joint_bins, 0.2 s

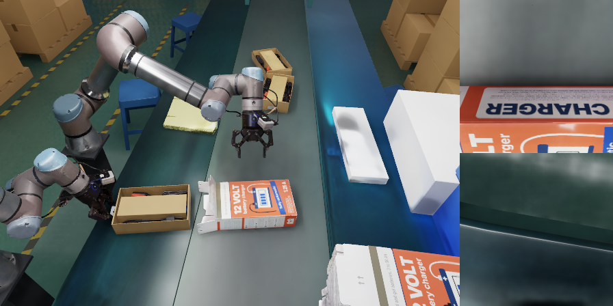R joints 118 -86 152 -177 -96 16, 283 -35 26, 37 7 -93, -19 98 0, 50. L joints 83 -50 73 -125 -125 68, 765 185 153, 9 -59 -80, 98 18 -3, 87. Camera 789 -594 961, -10 70 -71, 99 14 0

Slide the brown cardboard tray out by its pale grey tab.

128 128 128 128 128 128 27 138 109 136 133 136 113 255
